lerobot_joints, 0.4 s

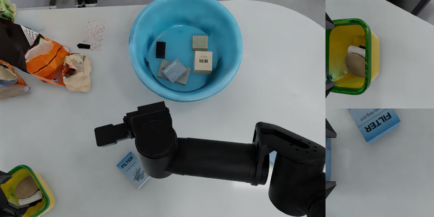R joints -47 -6 90 -89 33 69 74, 326 62 18, 0 0 -100, 96 29 0, 68. L joints -64 113 -99 -149 -129 -50 10, 153 365 130, 13 -16 -98, 76 65 -1, 77. Camera 156 17 848, 30 2 -95, 5 -100 0
{"right_j1.pos": -46.6, "right_j2.pos": -5.6, "right_j3.pos": 90.2, "right_j4.pos": -89.4, "right_j5.pos": 32.8, "right_j6.pos": 68.5, "right_j7.pos": 73.9, "right_grip.pos": 64, "left_j1.pos": -63.8, "left_j2.pos": 113.3, "left_j3.pos": -99.0, "left_j4.pos": -149.3, "left_j5.pos": -129.1, "left_j6.pos": -50.0, "left_j7.pos": 9.8, "left_grip.pos": 73}

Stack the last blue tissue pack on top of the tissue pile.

{"right_j1.pos": -46.8, "right_j2.pos": -7.4, "right_j3.pos": 89.7, "right_j4.pos": -92.6, "right_j5.pos": 33.0, "right_j6.pos": 69.6, "right_j7.pos": 74.5, "right_grip.pos": 58, "left_j1.pos": -65.6, "left_j2.pos": 112.1, "left_j3.pos": -97.5, "left_j4.pos": -150.2, "left_j5.pos": -121.9, "left_j6.pos": -53.6, "left_j7.pos": 5.1, "left_grip.pos": 72}
